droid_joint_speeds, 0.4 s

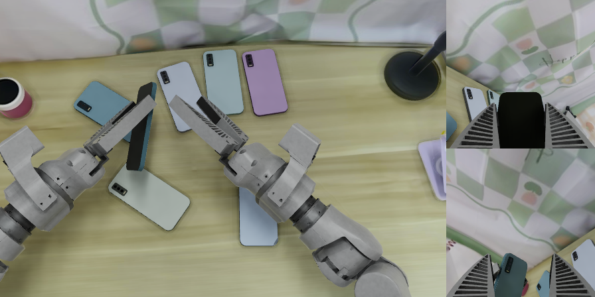R joints -83 -20 -14 -111 71 -22 13, 538 42 149, 71 70 2, 39 -38 -84, 90. L joints 86 10 -21 -116 -68 56 -17, 538 132 139, 76 -64 -12, -27 -47 84, 71. Camera 255 13 773, 31 -3 -95, -2 -100 3

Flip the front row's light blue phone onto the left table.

[0.47, -0.14, -0.28, 0.12, -0.37, -0.23, -0.05, 0.24, 0.22, 0.30, -0.13, -0.32, 0.30, -0.03, 0.04, 0.57]
